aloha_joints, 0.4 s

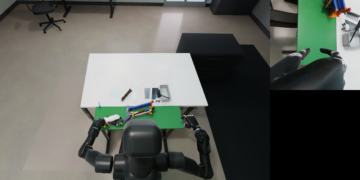R joints 11 -49 -32 -33 -15 5 45, 314 -376 171, 38 42 -82, 91 -2 41, 23, tips 2 91 166, 2 134 185, -10 96 122, -27 101 119, -48 106 117. L joints -20 39 -14 -12 3 2 -53, 343 133 70, -38 -62 -69, 80 -59 9, 13, tips -4 107 162, -3 142 170, 7 110 114, 24 113 115, 42 111 114. Camera -88 40 1249, 56 -3 -83, -4 -100 1
[-0.353, 0.681, -0.241, -0.212, 0.052, 0.039, -0.918, 0.14, -0.004, 0.107, 0.162, -0.003, 0.142, 0.170, 0.007, 0.110, 0.114, 0.024, 0.113, 0.115, 0.042, 0.111, 0.114, 0.189, -0.856, -0.564, -0.576, -0.259, 0.081, 0.783, 0.25, 0.002, 0.091, 0.166, 0.002, 0.134, 0.185, -0.010, 0.096, 0.122, -0.027, 0.101, 0.119, -0.048, 0.106, 0.117]

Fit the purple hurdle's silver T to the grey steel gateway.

[-0.381, 0.690, -0.260, -0.055, -0.122, 0.006, -0.934, 0.00, -0.004, 0.107, 0.162, -0.003, 0.142, 0.170, 0.007, 0.110, 0.114, 0.024, 0.113, 0.115, 0.042, 0.111, 0.114, 0.189, -0.856, -0.564, -0.576, -0.259, 0.081, 0.783, 0.29, 0.002, 0.092, 0.166, 0.002, 0.134, 0.185, -0.010, 0.096, 0.122, -0.027, 0.101, 0.119, -0.048, 0.106, 0.117]
